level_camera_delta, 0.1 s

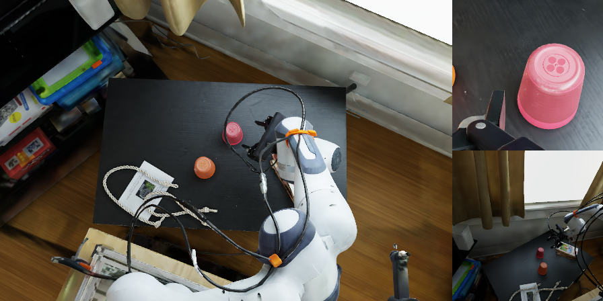R 58 1341 326, -67 65 36, 48 0 88, 88. Camera 1485, -1 98 20, 100 2 0

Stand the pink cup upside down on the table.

done
